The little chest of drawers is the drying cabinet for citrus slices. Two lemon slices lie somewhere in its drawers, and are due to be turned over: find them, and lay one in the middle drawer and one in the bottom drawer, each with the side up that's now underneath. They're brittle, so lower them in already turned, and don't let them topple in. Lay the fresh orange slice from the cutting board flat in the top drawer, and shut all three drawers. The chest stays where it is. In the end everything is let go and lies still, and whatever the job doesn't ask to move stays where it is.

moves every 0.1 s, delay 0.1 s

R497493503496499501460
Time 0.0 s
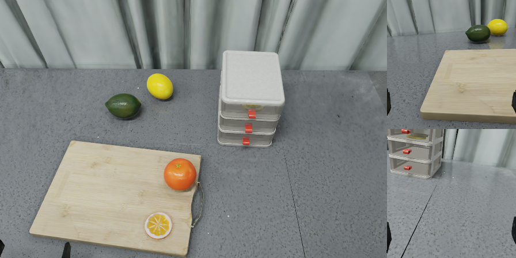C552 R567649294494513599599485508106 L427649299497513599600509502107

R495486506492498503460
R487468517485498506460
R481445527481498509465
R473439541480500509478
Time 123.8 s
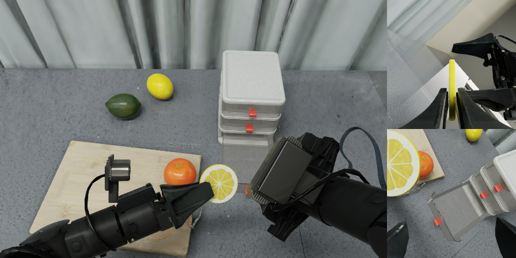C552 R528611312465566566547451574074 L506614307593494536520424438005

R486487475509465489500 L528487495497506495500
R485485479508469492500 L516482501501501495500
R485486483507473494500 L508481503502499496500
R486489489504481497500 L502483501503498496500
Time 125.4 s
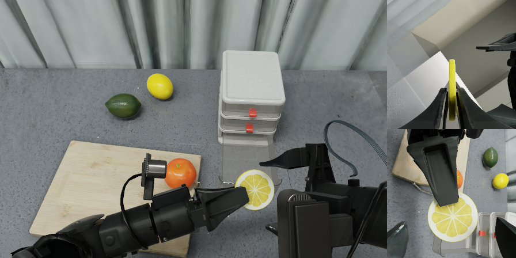C552 R524605302446567551494437577074 L516612305595492530512420441005

hold
hold
R498502502
R497504503
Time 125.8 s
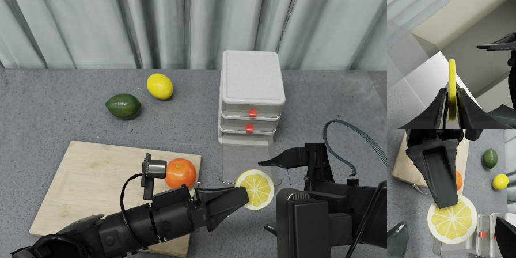C552 R523605302446567551495437577074 L516612305595492530512420441005

R494510507
R492515510
R492517511
R493516511
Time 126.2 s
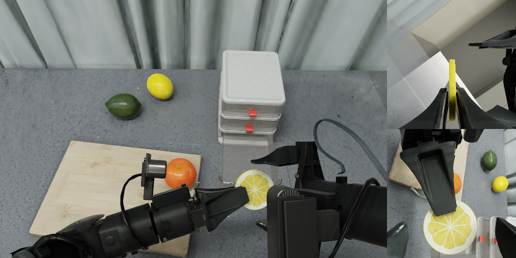C552 R521607304445566551495437577074 L516612305595492530512420441005

R495512507
R497509505
R500506502
R502505501
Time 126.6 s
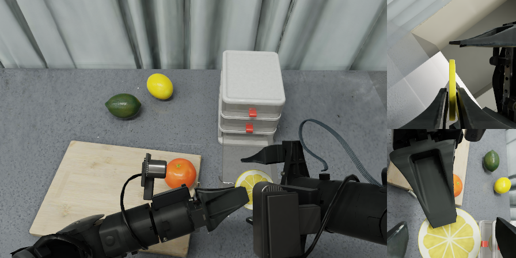C552 R518610307445566551496437578074 L516612305595492530512420441005

R503504500
R503504500
R503503500
R503503500
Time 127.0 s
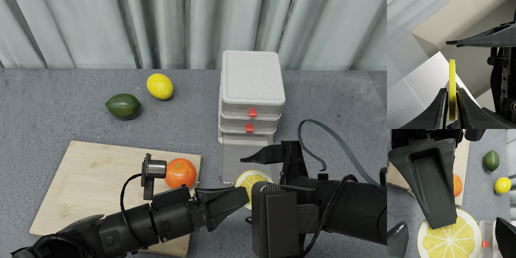C552 R518611307445567551496437578074 L516612305595492530512420441005

R503502500
R502501500
hold
hold
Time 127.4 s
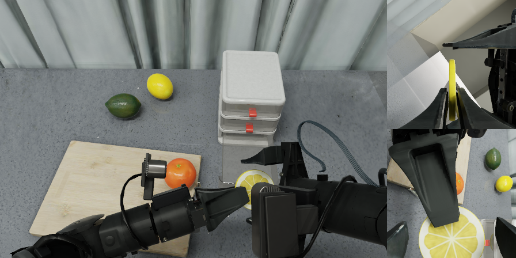C552 R519612307446567551495437578074 L516612305595492530512420441005

R501499499501500500495
R501499499501500500495
R500499499501500500492
R500498499501499501492
R500498499500499501492
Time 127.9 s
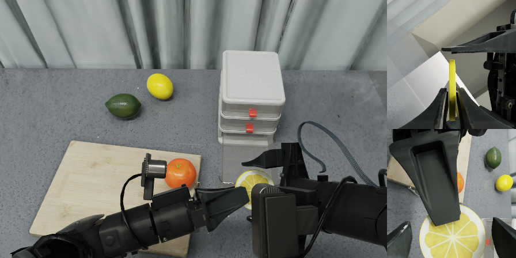C552 R519612307446567551495437578066 L516612305595492530512420441005

R500499500500500501492
R499499500500500501492
R499499499499500501492
R499499499499500501492
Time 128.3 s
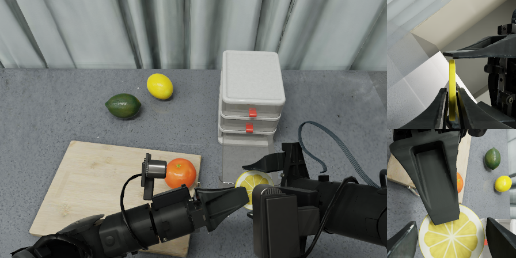C552 R519612307446567551494436577057 L516612305595492530512420441005

R499499500499500501495
R499500500499500501495
R500500500499500500506
hold
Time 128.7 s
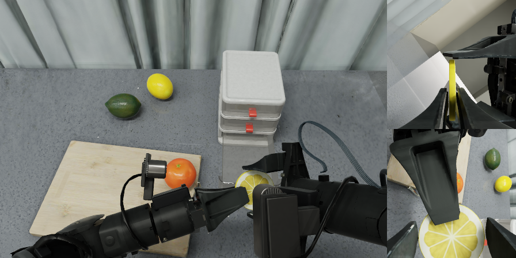C552 R519612307446567551494437577057 L516612305595492530511420441005

hold
hold
L500500500500500500519
L500500500500500500519
